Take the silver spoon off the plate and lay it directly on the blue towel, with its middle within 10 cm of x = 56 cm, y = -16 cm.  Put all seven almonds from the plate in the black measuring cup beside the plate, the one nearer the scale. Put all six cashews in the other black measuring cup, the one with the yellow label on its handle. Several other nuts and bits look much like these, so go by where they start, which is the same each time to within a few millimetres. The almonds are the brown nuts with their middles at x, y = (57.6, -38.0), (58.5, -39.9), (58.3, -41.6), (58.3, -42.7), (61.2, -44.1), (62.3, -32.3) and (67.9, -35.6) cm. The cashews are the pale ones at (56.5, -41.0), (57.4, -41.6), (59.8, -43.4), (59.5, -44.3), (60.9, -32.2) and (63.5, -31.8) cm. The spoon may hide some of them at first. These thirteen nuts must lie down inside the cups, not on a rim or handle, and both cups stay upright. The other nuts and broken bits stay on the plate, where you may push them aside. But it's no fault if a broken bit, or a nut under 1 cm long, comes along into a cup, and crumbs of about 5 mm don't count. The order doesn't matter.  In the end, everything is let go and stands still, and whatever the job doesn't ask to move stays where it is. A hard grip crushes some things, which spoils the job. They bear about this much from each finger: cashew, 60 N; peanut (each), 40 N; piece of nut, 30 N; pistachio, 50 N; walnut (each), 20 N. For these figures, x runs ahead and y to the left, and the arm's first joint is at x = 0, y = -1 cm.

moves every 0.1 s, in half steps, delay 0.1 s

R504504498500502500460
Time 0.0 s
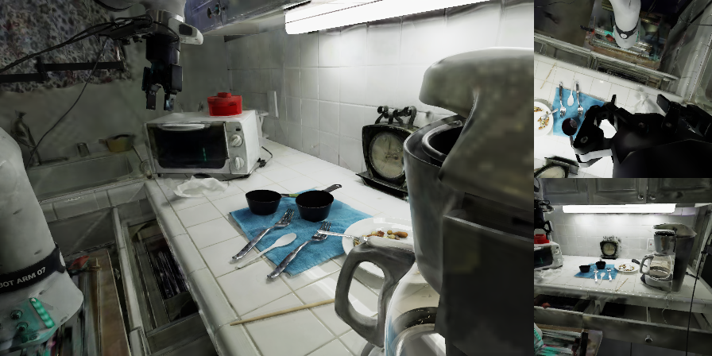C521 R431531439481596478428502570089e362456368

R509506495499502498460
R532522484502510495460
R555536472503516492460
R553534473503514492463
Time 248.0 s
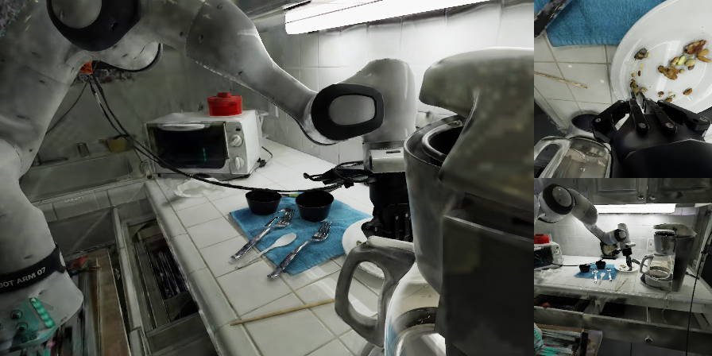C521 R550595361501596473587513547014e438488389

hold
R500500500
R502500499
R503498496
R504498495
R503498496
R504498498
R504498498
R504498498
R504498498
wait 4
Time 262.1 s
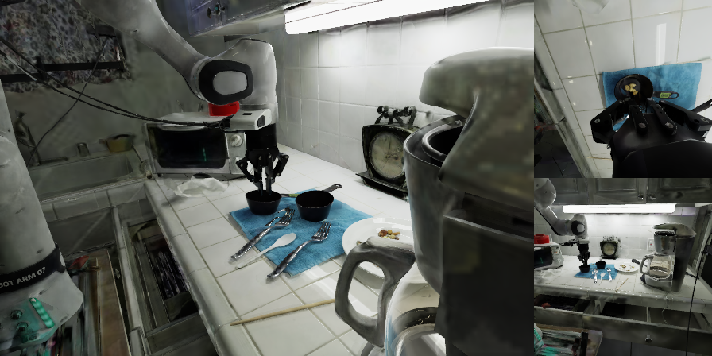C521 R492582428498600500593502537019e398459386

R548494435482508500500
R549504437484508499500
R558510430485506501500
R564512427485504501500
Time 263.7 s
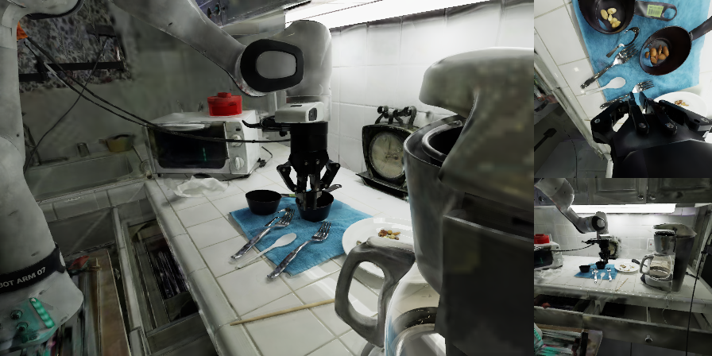C521 R516579394494599486596509527019e411465388

R572510421483500502500
R559510436485498501500
R562510432485498501500
R563510430485498501500
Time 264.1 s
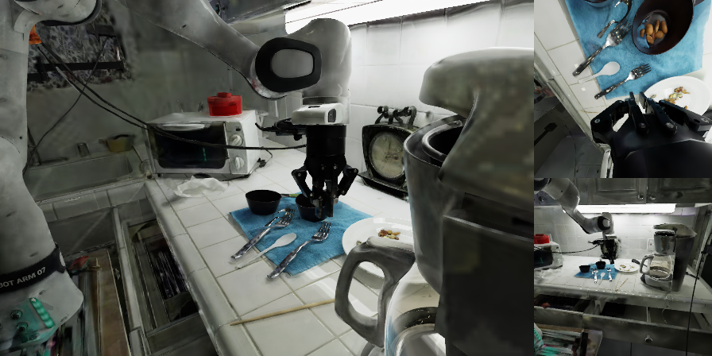C521 R523579385494598483596511525019e416468389

R571510419483500502500
R558510434485498501500
R562512432485498501500
R566512431484498504500
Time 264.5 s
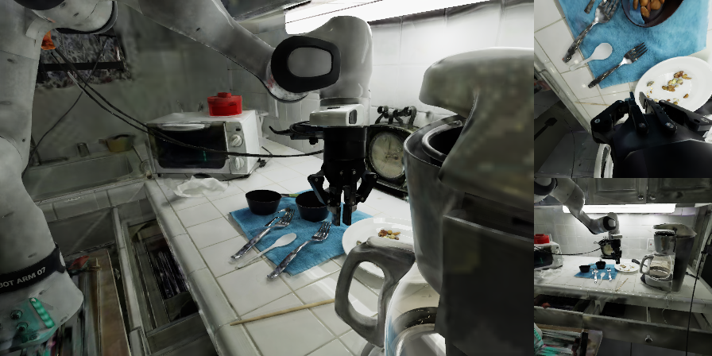C521 R530579376493598479597512523019e422472389

R568512427484500504500
R558512441486498503500
R554522452487498500500
R551530463487498502500
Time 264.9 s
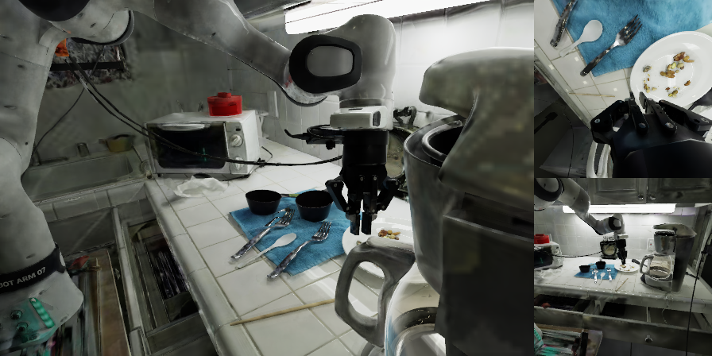C521 R536580367492597476597514521019e428477389

R548532466487498502500
R542528472489498501500
R536530479491498500500
R530530485492498502500
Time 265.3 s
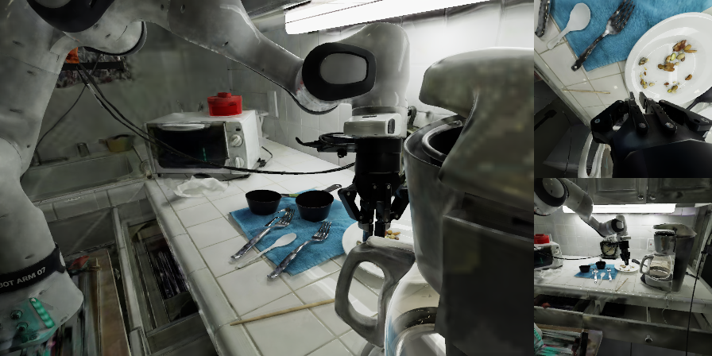C521 R541583363491596473597515520019e432481389

R527528491494496501500
R525528492496496500500
R524528494
R521524494
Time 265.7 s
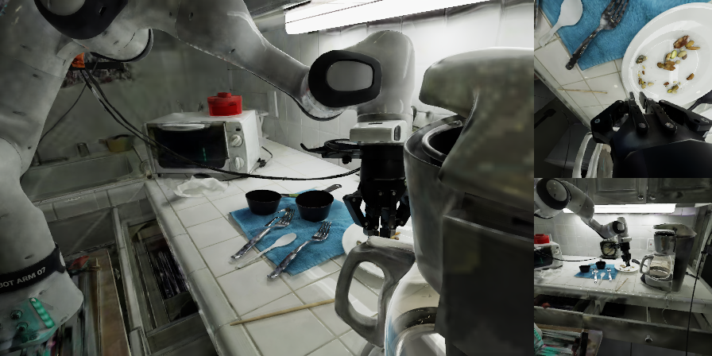C521 R542585362491595471597516520019e434484389

R522524495
R523526497
R523524497
R521522498
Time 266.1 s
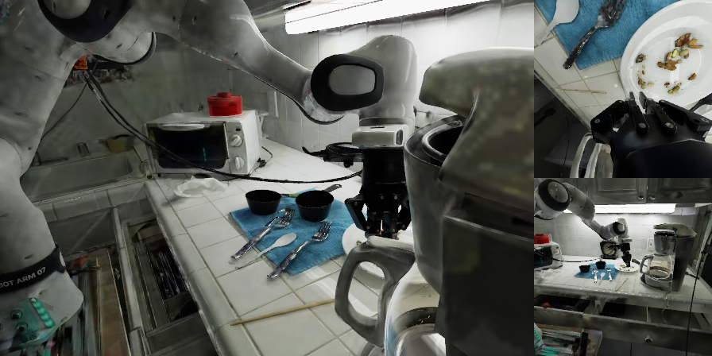C521 R543587362490595471597516520019e435485389

R520518499
R521516501
R519514502
R518514500
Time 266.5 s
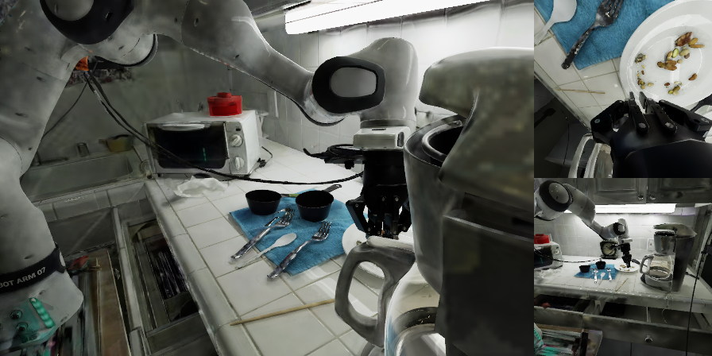C521 R543587362490595470597516520019e436486390

R516514501
R513512500
R511508499
R508502498
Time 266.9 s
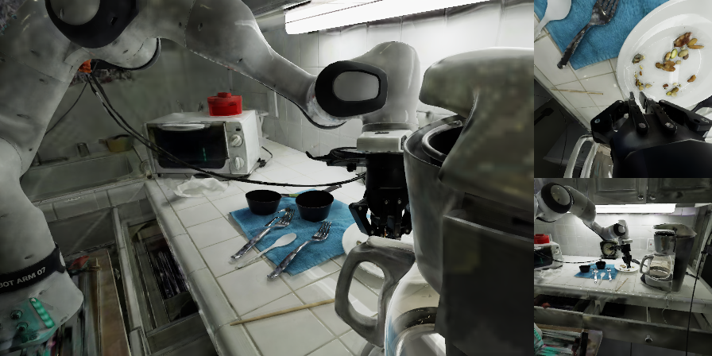C521 R545589362491595470596516521019e437487390

hold
hold
hold
hold
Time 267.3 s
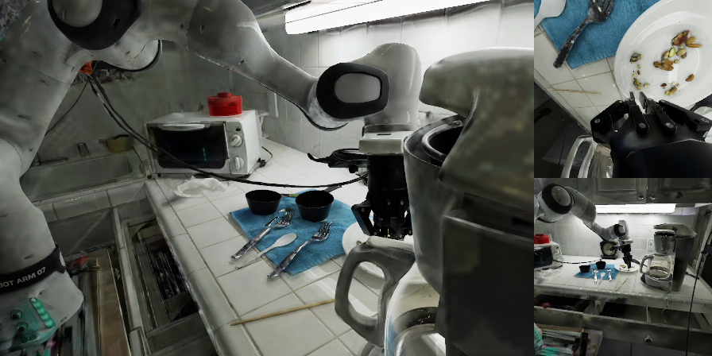C521 R546589362492595470596515521019e437488390

R496498502
R496498502
R496498502
R496498502
R496498502
R496498502
R496498502
R496498502
R496498502
R496498502
R496500502
R496500502
R496500500
R496500500
R496504500
R498508501
R502514499
R504518500
R506518499
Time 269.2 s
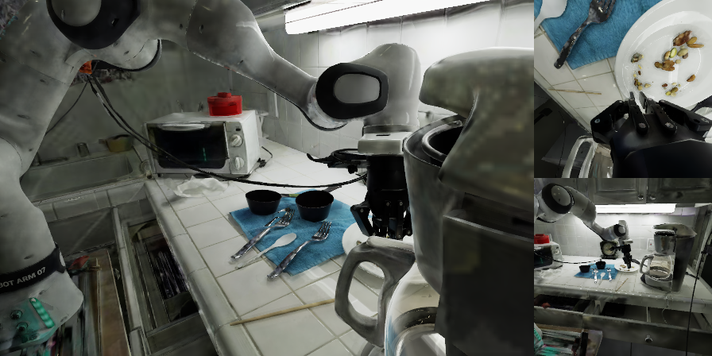C521 R545590362491595470596516521019e437487390

R511522499
R513526498
R514526497
R514528497
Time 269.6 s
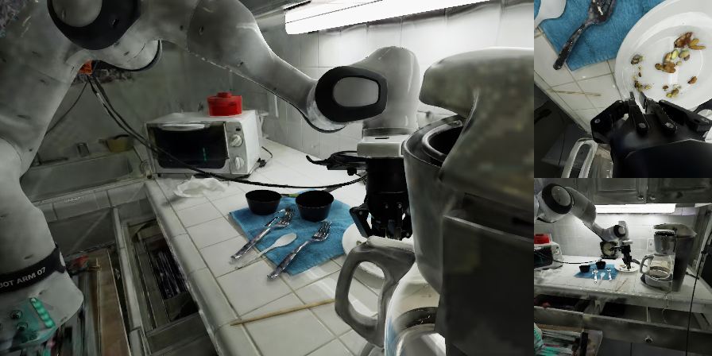C521 R545591362491595471596516521019e438488390

R515526495
R515522495
R513516495
R513514495
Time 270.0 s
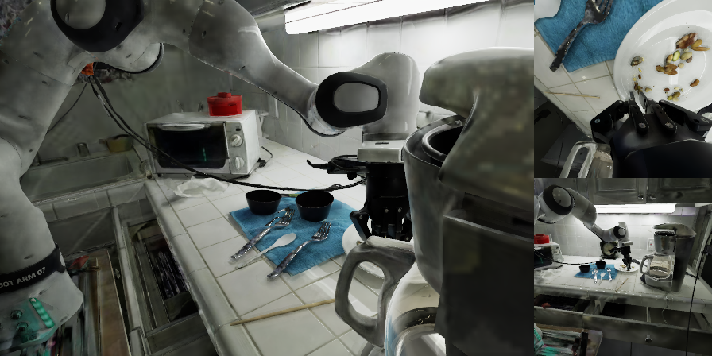C521 R545593362491595470596516522019e438489390

R513512495
R513510495
R513508495
R510504497
